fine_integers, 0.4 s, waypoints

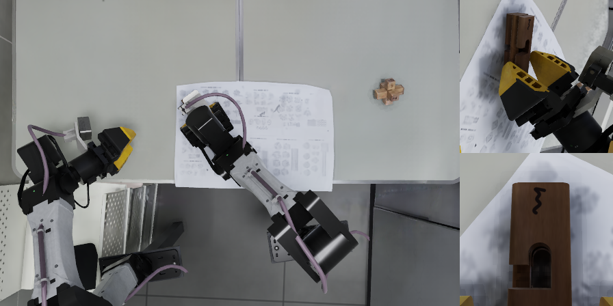R 358 13 33, 53 30 -79, 47 -88 -2, 58. L 311 174 139, 42 -76 -49, 32 -38 87, 72. Camera 217 -45 990, 4 -1 -100, -15 -99 0
35836,1336,3257,-27383,-6786,-9202,5756,31096,17449,13939,19983,6253,2482,7154

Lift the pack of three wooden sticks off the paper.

35172,824,1640,-27789,-6815,-8727,5806,31083,17430,13942,19991,6269,2462,7239
